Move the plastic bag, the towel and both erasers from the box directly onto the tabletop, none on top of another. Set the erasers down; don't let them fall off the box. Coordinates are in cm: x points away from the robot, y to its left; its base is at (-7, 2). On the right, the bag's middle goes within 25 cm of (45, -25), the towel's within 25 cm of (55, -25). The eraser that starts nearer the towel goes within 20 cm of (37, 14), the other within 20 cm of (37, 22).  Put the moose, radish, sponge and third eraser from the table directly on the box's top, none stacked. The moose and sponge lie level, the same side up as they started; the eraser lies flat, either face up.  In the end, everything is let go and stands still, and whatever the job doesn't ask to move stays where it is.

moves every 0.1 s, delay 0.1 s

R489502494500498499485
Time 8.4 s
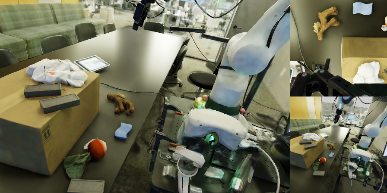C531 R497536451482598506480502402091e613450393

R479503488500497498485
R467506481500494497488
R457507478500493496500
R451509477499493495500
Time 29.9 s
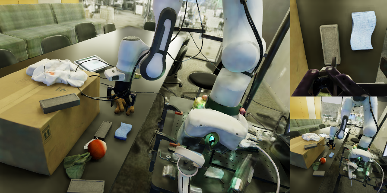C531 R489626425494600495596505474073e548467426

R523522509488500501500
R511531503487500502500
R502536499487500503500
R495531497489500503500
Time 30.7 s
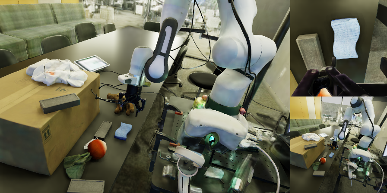C531 R501639430493597477595500470073e555478448

R489520501493500503500
R490519501494499503500
R491516500495499502500
R491515500495499502500
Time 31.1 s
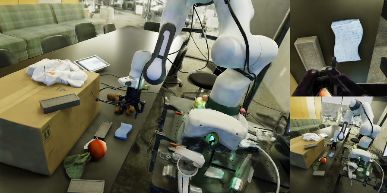C531 R500644431491595472595500469073e556484455

R491514500496499502500
R491514501496499502500
R492513501496498502500
R493510501497498502500
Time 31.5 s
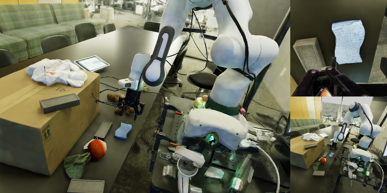C531 R500646431490595470595500468073e556487457

R493507500498498501500
R493505500
R493504500
R494504500
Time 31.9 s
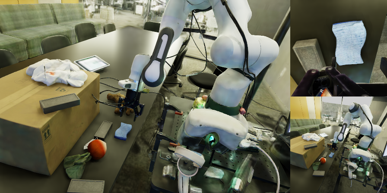C531 R499647431489594469595500468073e556489458

R496504500
R498504499
R499502499
R500501500
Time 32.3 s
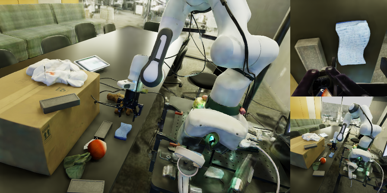C531 R498648431489594468595500470073e556490459

hold
hold
hold
hold
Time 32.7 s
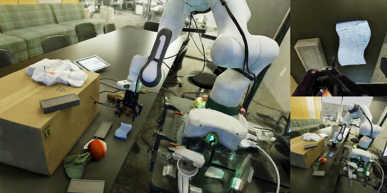C531 R498649431490594468595500470073e556491459

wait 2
R499508497500499500509
R497517495500499500509
R496526495500498500507
R496533497
R496529499
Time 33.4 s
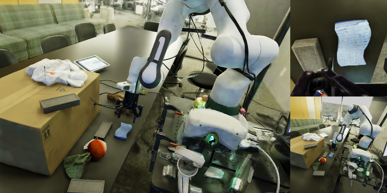C531 R498651430491594466596499470083e555493460

R495528499501498501500
R494526498502498502500
R495522499502498502500
R495520499503498502500
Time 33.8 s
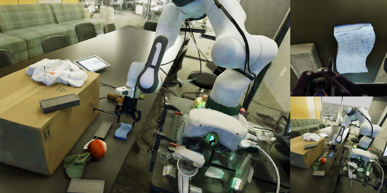C531 R497658428492593465596498472083e552499461

R496518499503499502500
R496516499503499502500
R496514500503499501500
R496514500
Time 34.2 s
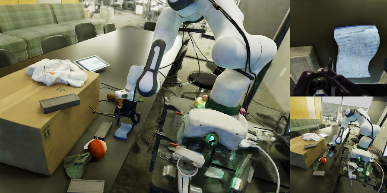C531 R497662427492593465596498472083e549503461

R496514500
R497514500
R497512500
R498510501
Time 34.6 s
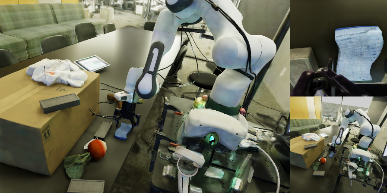C531 R496664427492593465596498473083e548504461

R498507502
R498506502
R498505502
R498505502
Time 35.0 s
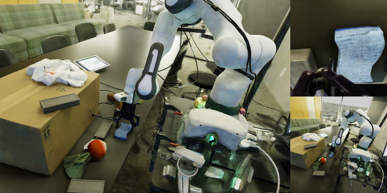C531 R496665426492593465596498473083e547505461

R498505501
R499503500
hold
hold
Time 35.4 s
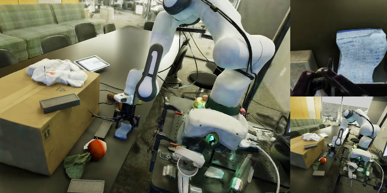C531 R496666427491594467596500474083e545506459

hold
hold
hold
hold
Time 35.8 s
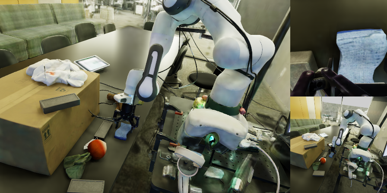C531 R496666427491594468596500473083e545506459

hold
R500499500499500501460
R500499500499500501460
R500499500499500501460
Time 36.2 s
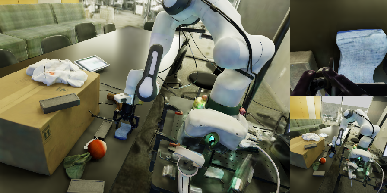C531 R496666427491594468596500473075e545506459

R500499500499500500460
R500499499499500500460
R500499499499500500460
R500500498499500500460
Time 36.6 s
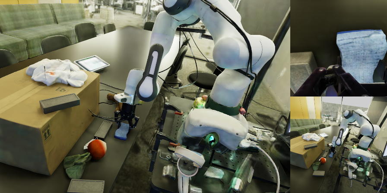C531 R496666427491594468596500473057e545506460

R500500498499500500460
hold
hold
hold
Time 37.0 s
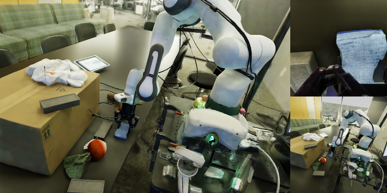C531 R496666427490594467596500472057e546506460

hold
R501486500500500500490
R500473500500501500490
R499450500501507500490
